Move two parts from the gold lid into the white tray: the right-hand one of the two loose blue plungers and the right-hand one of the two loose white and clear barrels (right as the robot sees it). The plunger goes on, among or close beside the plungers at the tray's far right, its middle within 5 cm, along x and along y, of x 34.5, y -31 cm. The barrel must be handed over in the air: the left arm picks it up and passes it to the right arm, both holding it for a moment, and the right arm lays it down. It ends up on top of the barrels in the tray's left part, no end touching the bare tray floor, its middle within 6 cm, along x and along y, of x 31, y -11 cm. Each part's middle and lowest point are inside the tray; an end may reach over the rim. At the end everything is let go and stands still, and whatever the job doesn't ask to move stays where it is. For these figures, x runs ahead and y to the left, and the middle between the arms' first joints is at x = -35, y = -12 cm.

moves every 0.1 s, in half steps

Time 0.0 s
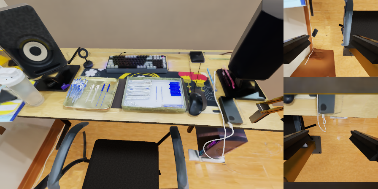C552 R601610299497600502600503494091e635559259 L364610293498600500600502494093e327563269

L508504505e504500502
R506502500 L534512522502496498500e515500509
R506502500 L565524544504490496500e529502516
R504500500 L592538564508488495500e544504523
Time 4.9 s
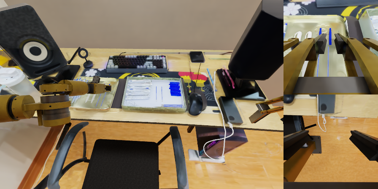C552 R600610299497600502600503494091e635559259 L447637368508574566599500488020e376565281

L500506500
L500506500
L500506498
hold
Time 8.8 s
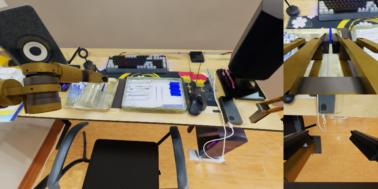C552 R600610299497600502600503494091e635559259 L449621368509574567599499487006e376559284

L567512506504514496500e524508494
L594518504506520494500e537512489
L620520500508526493500e547514485
L634522495510530493500e555516482
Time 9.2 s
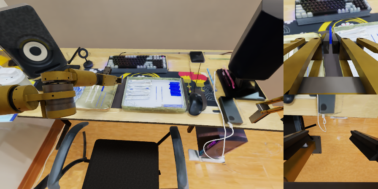C552 R600610299497600502600503494091e635559259 L466624370521571567596496473006e382560283

L647518486512532493500e561516478
L653514476514536493500e562516474
L654510466514538493500e562514472
L643508456514536495500e560514470
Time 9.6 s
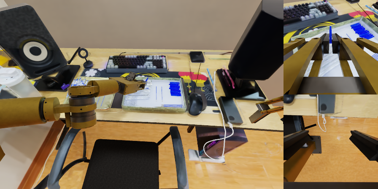C552 R600610299497600502600503494091e635559259 L501627365545561565584496446006e395564277

L631504451514534495500e556512468
L615502448512530495500e548510471
L593502452510526497500e540506475
L569500459508520497500e531504480
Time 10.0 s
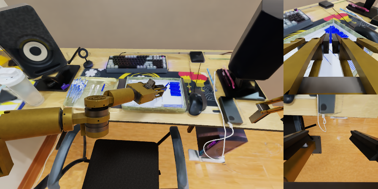C552 R600610299497600502600503494091e635559259 L523626356560554559570499429006e404566272

L540498475504512498500e517502489
L515500489e508500495
hold
hold
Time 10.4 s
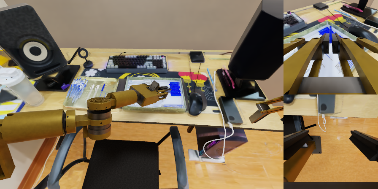C552 R600610299497600502600503494091e635559259 L527626354563553557568499426006e406566271

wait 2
L502512500e508500495
L506536500498500502500e523500484
L508556499496500504500e542502471
L510554501e552502462
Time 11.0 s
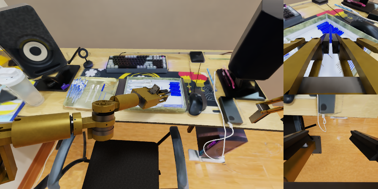C552 R600610299497600502600503494091e635559259 L528634354562555556568499426006e411566267

L512538505502500500500e551502459
L511518509e546500461
L507504508504500500500e530500474
L506496502e509502489
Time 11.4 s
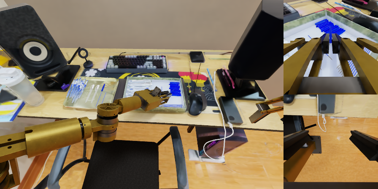C552 R600610299497600502600503494091e635559259 L530638356562553557568499427006e419566261

hold
hold
hold
hold
L500500500500500500515
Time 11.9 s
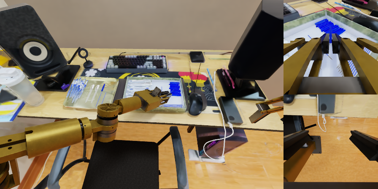C552 R600610299497600502600503494091e635559259 L530638355562553557568500427006e419566261

L500500500500500500515
L500500500500500500511
hold
hold
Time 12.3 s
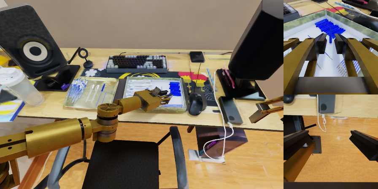C552 R600610299497600502600503494091e635559259 L530638355562553557568500427019e418566261

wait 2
L496490496
L491478493
L488472497
L488472497
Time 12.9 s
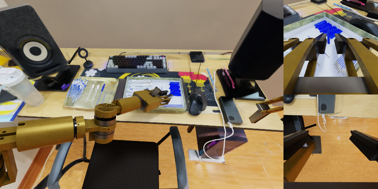C552 R600610299497600502600503494091e635559259 L529634353562554557568499426019e411566267

L488472497
L490472497
L490476497
L494488498e485488517
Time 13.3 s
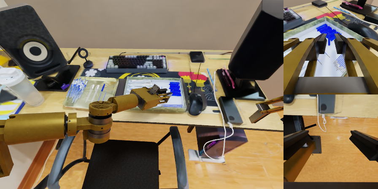C552 R600610299497600502600503494091e635559259 L527630352562554557568499427019e406565271

L498496502e495490510
L498498504
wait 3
L500500498e498502500
L497498492e496508498
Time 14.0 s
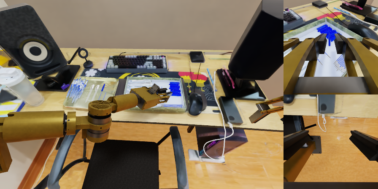C552 R600610299497600502600503494091e635559259 L527629352562553557568500426019e405565272

L495494486498496500500e491516493
L489492483496492498500e489524489
L485486479496492498500e485532485
L471480484496488498500e483538479
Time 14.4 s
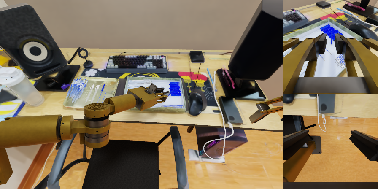C552 R600610299497600502600503494091e635559259 L522626350558554561572500431019e403570270

L453474493496484498500e480544475
L432472505494480498500e478548469
L407476516492476499500e476550466
L379484524490472501500e473552462
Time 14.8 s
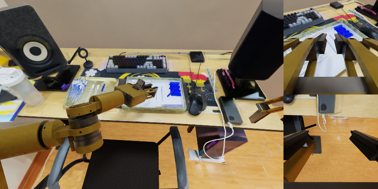C552 R600610299497600502600503494091e635559259 L505620353548557567582499443019e398579264

L350496528488468503500e473550458
L327510527484464503500e475550456
L313526518482462505500e477546453
L308536507480464507500e477542453
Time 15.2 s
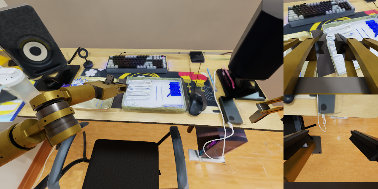C552 R600610299497600502600503494091e635559259 L468622358527566570594498466019e393588255

L313546492480468507500e479538455
L328548481480470505500e481532457
L354546474482474505500e486526465
L392536475486480503500e488518473
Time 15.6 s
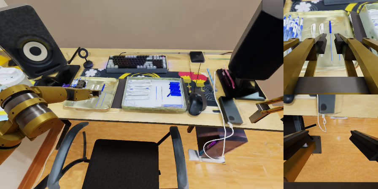C552 R600610299497600502600503494091e635559259 L435631354509575565599500485019e390594248

L439522482492488501500e493510484
L475508492e497504492
L494504498
hold
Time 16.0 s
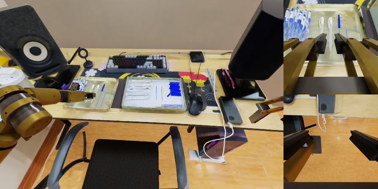C552 R600610299497600502600503494091e635559259 L429633353507577564599500489019e389595246

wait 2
L498504502
L498508504
L496510502
L496508502e477498514
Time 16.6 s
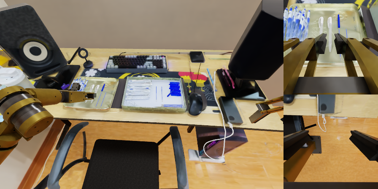C552 R600610299497600502600503494091e635559259 L430634353508577563599499489019e388596246

L498508502e473498516
L492508507500502504500
L494508504
L496506502
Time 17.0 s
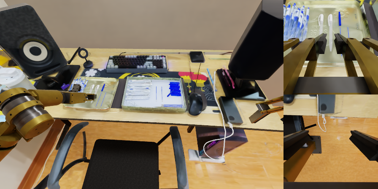C552 R600610299497600502600503494091e635559259 L429636353507577563599500488019e385595248

L498506502
L498504502
L500504500e484500507
L500504500e480498507
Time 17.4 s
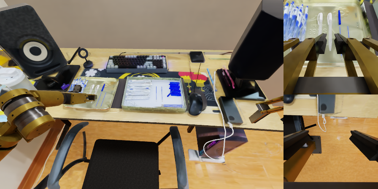C552 R600610299497600502600503494091e635559259 L429637353507578563599500488019e384595248

L494504502
L496504500
L498506500
L500506500
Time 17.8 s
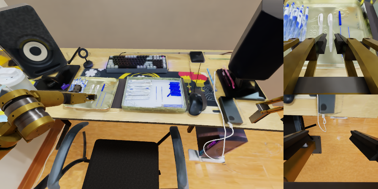C552 R600610299497600502600503494091e635559259 L429637354508577563599500488019e383595249

L500504500
L500506500
L500506500
L498506500e488500503
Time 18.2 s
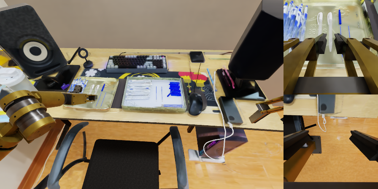C552 R600610299497600502600503494091e635559259 L430638354508577563599500488019e383595248

Le486500505
hold
hold
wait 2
L500500500500500500495
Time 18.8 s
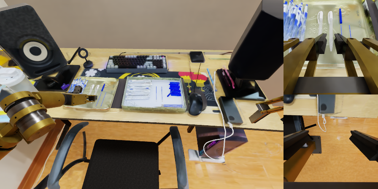C552 R600610299497600502600503494091e635559259 L429639354507577563599501488019e381595249

L500500500500500500495
L500500500500500500493
L500500500500500500494
L500500500500500500495
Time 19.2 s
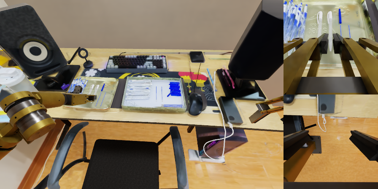C552 R600610299497600502600503494091e635559259 L429639354507577563599500488011e381595249

L500500500500500500495
L500500500500500500495
L500500500500500500495
L500500500500500500495
